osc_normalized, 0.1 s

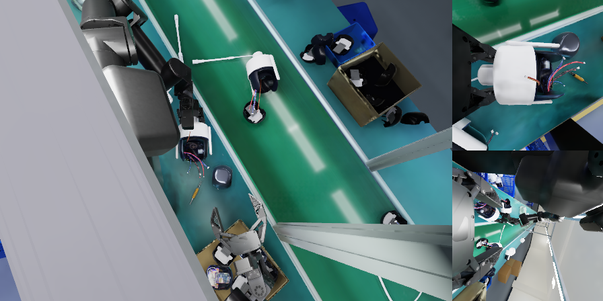R 210 -160 433, -6 99 -12, 97 9 23, 103. L 144 219 51, -4 -21 -98, -98 19 0, 61. Camera 183 -213 1206, 6 23 -97, 97 -26 0

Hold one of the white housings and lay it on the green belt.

[0.000, 0.000, 0.000, 0.000, 0.000, 0.000, -0.98, -0.002, -0.002, -0.004, 0.000, 0.000, 0.000, 0.60]
